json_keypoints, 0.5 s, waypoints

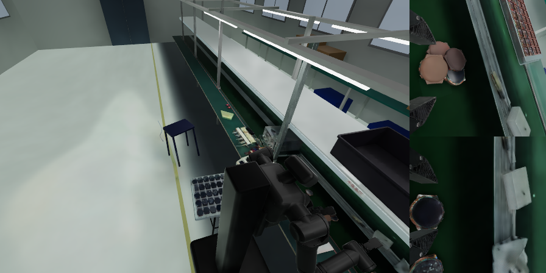R 535 -305 32, 65 0 -76, 1 -100 0, 70. L 477 -37 64, 82 6 -58, -12 -96 -26, 78. Camera -527 -484 1350, 20 75 -63, 97 -25 0
{"right": {"points": [457.1, -305.4, 122.9, 535.2, -260.1, 31.9, 535.7, -349.9, 32.0]}, "left": {"points": [379.5, -43.7, 133.4, 471.7, -83.9, 51.8, 483.1, 9.8, 76.8]}}

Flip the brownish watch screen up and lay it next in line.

{"right": {"points": [439.1, -266.1, 168.1, 498.0, -192.4, 81.1, 532.4, -276.5, 80.6]}, "left": {"points": [381.1, -42.8, 134.5, 473.7, -83.2, 53.1, 485.3, 10.9, 79.1]}}
